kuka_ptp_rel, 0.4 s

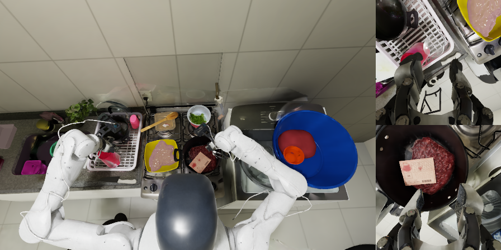R joints 15 -43 12 -104 2 14 87, 442 -142 237, 27 23 -94, 70 -72 2, 52. L joints -36 -12 5 -102 -13 -11 -88, 420 358 298, 32 -18 -93, -59 -81 -4, 39. Camera 69 -21 1201, 46 0 -89, -1 -100 -1

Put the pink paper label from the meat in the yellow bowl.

R: PTP_REL {A1 2.77, A2 -4.08, A3 -8.70, A4 0.65, A5 3.27, A6 -0.06, A7 -3.48}
R: GRIP(52.4)
L: PTP_REL {A1 -16.32, A2 -5.15, A3 20.86, A4 3.18, A5 -4.98, A6 -4.54, A7 0.01}
L: GRIP(38.0)
